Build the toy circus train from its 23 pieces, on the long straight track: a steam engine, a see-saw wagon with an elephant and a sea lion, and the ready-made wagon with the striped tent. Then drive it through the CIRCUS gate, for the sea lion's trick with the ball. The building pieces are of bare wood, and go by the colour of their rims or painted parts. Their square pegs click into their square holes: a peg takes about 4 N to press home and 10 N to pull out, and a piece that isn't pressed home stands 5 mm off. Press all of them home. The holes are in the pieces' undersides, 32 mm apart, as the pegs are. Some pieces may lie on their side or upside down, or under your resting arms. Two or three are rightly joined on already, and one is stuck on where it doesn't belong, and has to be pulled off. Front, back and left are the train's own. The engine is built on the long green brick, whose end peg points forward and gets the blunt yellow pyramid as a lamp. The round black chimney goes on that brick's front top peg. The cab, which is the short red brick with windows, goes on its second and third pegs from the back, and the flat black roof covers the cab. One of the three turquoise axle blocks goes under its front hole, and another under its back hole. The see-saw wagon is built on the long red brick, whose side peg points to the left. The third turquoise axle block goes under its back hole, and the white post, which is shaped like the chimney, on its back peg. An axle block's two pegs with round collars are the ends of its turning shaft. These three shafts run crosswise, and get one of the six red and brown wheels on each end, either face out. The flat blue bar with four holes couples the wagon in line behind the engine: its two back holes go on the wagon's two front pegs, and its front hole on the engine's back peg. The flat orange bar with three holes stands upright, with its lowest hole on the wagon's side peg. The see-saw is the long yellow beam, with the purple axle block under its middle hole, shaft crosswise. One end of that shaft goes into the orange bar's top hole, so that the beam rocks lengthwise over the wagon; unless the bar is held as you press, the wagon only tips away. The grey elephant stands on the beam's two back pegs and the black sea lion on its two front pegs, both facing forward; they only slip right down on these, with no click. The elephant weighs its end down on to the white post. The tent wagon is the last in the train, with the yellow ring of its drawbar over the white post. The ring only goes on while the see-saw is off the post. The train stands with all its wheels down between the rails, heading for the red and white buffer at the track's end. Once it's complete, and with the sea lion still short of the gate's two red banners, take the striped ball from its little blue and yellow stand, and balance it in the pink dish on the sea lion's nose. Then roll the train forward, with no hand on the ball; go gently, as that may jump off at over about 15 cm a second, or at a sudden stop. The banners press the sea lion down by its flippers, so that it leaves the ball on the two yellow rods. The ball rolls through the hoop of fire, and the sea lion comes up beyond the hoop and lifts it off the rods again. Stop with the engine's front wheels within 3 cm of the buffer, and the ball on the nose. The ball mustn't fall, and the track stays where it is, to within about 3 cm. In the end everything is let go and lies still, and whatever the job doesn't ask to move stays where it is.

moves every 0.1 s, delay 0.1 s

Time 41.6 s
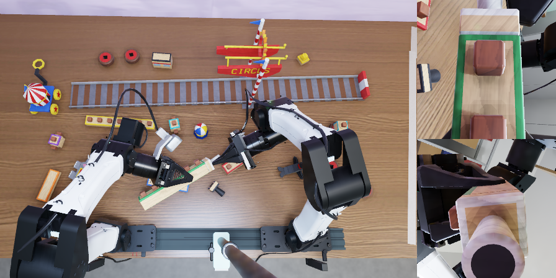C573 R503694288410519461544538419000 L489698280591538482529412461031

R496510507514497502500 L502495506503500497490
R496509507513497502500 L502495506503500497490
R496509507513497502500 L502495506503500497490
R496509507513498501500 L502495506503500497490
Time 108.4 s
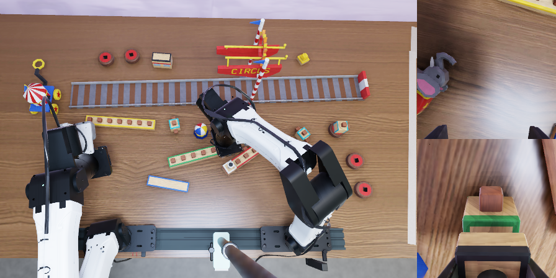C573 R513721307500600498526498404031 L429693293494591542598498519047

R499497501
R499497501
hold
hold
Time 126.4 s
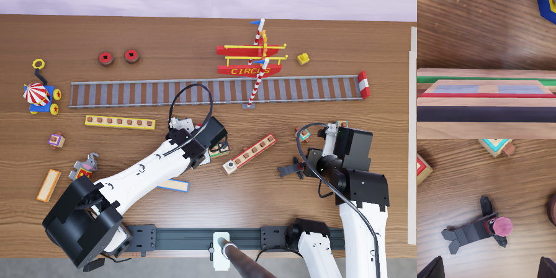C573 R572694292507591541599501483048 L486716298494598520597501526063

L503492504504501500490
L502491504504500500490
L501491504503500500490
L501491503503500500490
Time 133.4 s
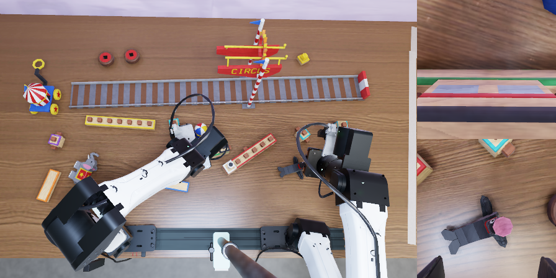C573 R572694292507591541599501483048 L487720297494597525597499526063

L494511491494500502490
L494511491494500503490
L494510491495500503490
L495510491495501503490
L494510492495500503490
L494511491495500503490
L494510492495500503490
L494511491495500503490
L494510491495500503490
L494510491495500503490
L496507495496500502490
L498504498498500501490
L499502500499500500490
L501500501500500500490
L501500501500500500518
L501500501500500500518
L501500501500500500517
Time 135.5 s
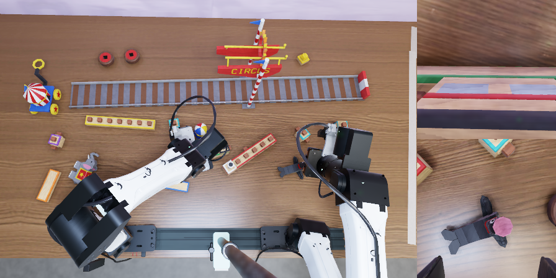C573 R572694292507591541599501483048 L486722295492597522597502525080

L505492505502500497500
L505492505503500498500
L504493504502500498500
L503495503
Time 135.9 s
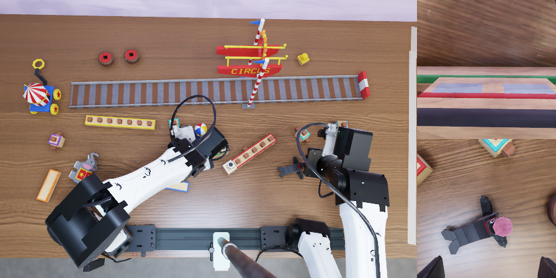C573 R572694292507591541599501483048 L487721296494597523597501525080

L500497502
hold
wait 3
L502497491500504500500
L504494482500507500500
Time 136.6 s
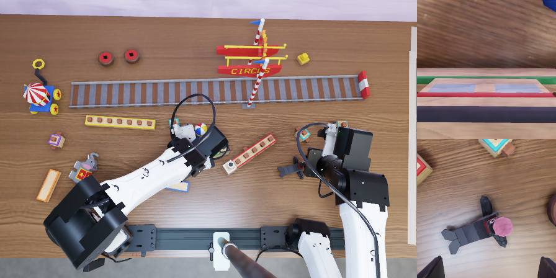C573 R572694292507591541599501483048 L487720296495597524597499525080

L506491473500512500500
L505493466499516501500
L501498468498520502500
L498501473497523501500
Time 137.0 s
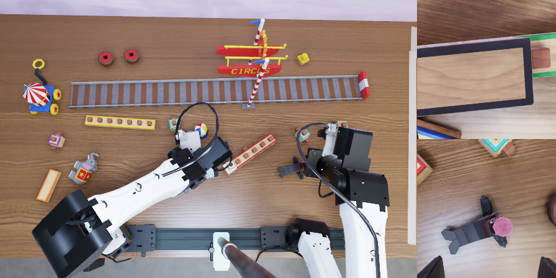C573 R572694292507591541599501483048 L491715290501596527599496514080

L493504477498526500493
L489505478498528499493
L487506481499529498489
L487507484500530497492
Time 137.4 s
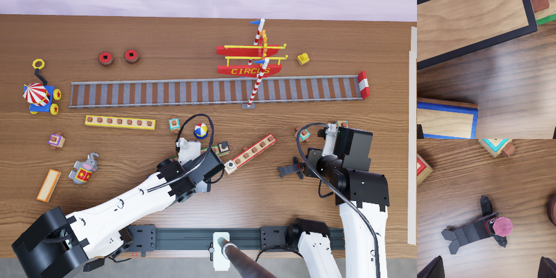C573 R572694292507591541599501483048 L488714283507597525599495491072

L486508488502530497489
L485509490503530497492
L486508491504530497500
L486507491504531497500
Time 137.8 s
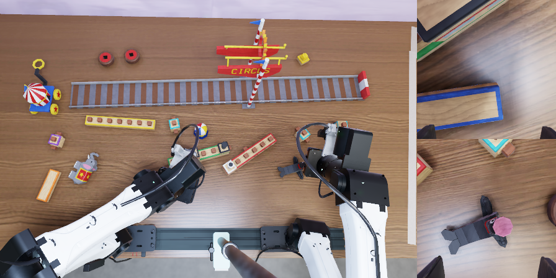C573 R572694292507591541599501483048 L482715279517596523593492465060

L486505492505531497500
L485503492506532498500
L485500492506532499500
L484497491505533500500
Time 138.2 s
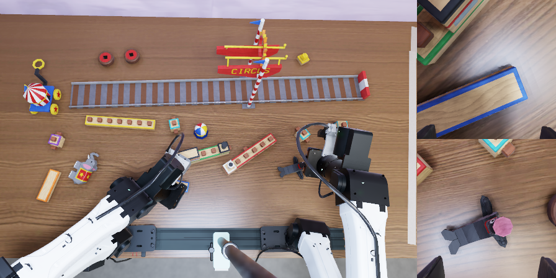C573 R572694292507591541599501483048 L476714278526593525581492442060

L486494492504533502500
L488492491504534503500
L493488493503534502500
L497481498503534501500
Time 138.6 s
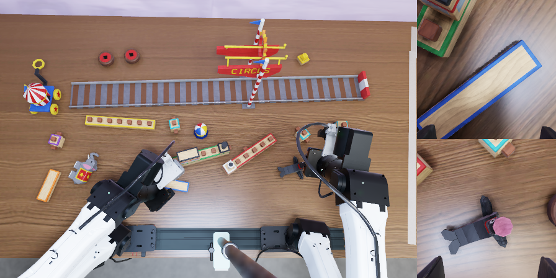C573 R572694292507591541599501483048 L470711277530593522564497423060

L496482504503534499500
L492487506501535499500
L491505505499535497500
L494518502499536495500
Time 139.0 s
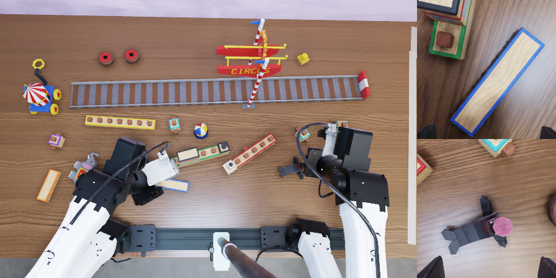C573 R572694292507591541599501483048 L465705280534593517542501409060

L500525500500536492500
L505525499501534490500
L508520499502527490500
L511517498503524490500
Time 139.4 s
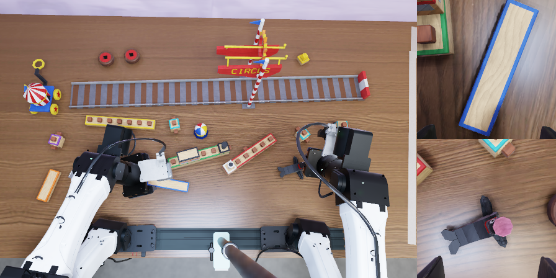C573 R572694292507591541599501483048 L462712281539592502514496401060

L512514498503521490500
L512513497501517491500
L511512496499514491500
L511512495499512492500
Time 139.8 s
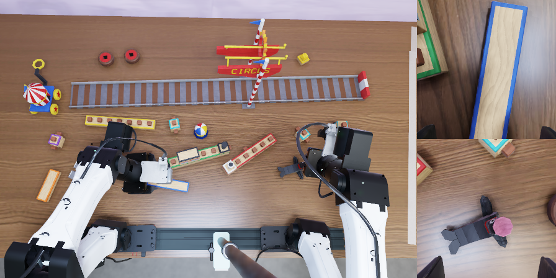C573 R572694292507591541599501483048 L464716282543590498495500400060

L510510494499510492500
L510510493498508493500
L510511493498507494500
L510511493497506494500
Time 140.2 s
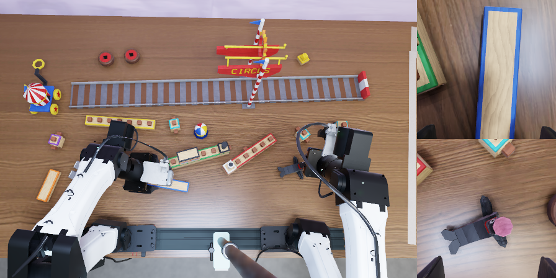C573 R572694292507591541599501483048 L465718282545589495487501401060

L509509492497504495500
L508506492497504495500
L508505492497503495500
L507505492496502495500
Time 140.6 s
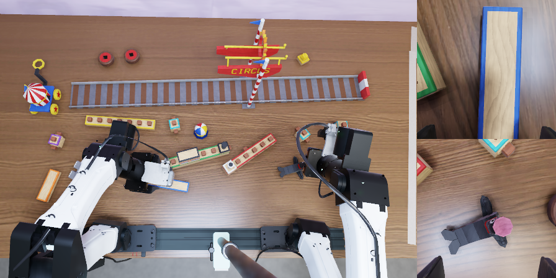C573 R572694292507591541599501483048 L465719283545589494484502401060

L507505492496502495500
L506504492496501496500
L504502495498501497500
L502500498
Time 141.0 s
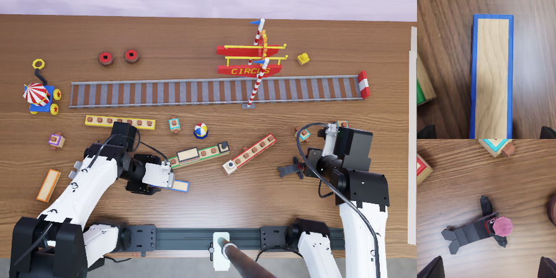C573 R572694292507591541599501483048 L467720281548587491483500401060

hold
hold
hold
hold
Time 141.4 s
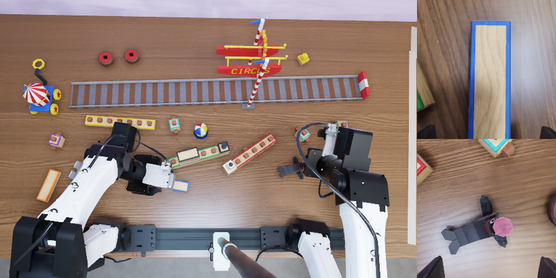C573 R572694292507591541599501483048 L467720281550586491482500402060

L501503499
L502506499
L503508499
L504508500
L505509501
L506510502
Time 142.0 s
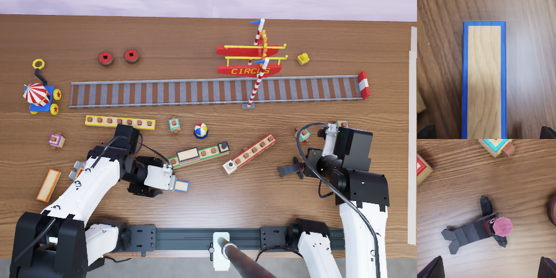C573 R572694292507591541599501483048 L468722279549586490481499402060

L506511502
L507511503
L506510503
L506509504
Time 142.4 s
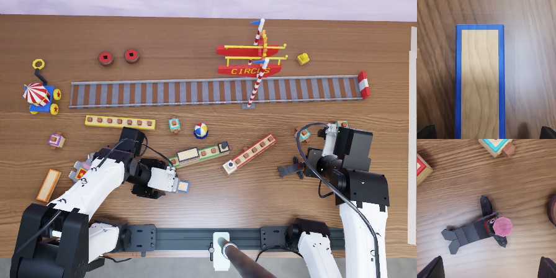C573 R572694292507591541599501483048 L470726279549586489480499402060

L506508504
L506508504
L504505504
L504505504
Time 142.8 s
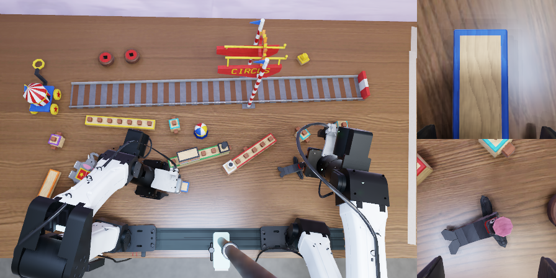C573 R572694292507591541599501483048 L472729278549586489480499402060

L504506503
L504506502
L502504502
L501501504
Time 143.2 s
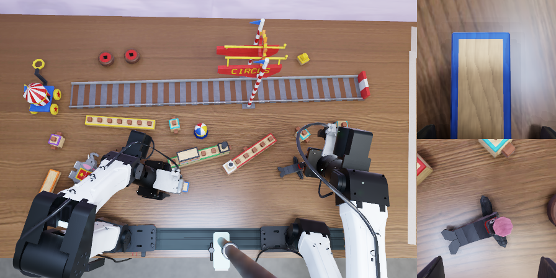C573 R572694292507591541599501483048 L473731278549586490481499402060

L501500503
L501500502
hold
hold
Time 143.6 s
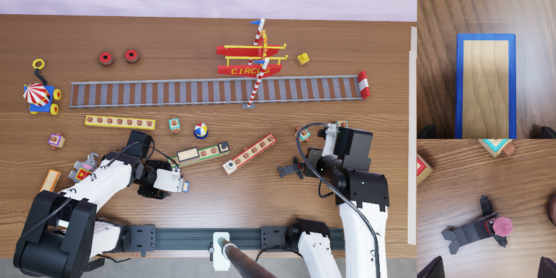C573 R572694292507591541599501483048 L473731279549586490481500402060

L500500501500499501460
L499500501500500501460
L499500501500500501460
L499500501500500501470
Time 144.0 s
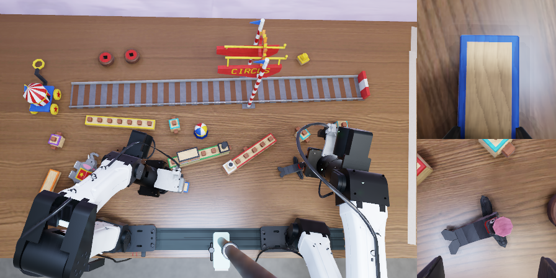C573 R572694292507591541599501483048 L473731279550586490482499402030

L499500501500500501470
L499500501500500501470
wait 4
R504500499500503500500 L499490501
R509500497500505500500 L499481501
R515500495500509500500 L501467500501498500490
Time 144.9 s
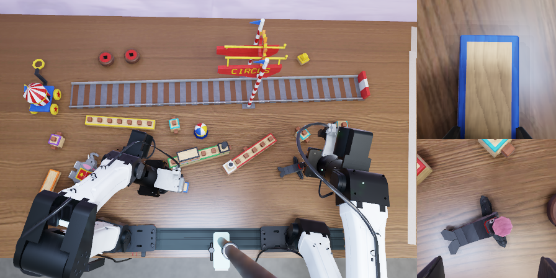C573 R572694292507591541598501482048 L473730279549587490482498402031

R519500494500511500500 L502457500501496499490
R514500495500508501500 L502463497500496499490
R513500495500507501500 L506465494498494500490
R512500495500507500500 L512465490496493500490
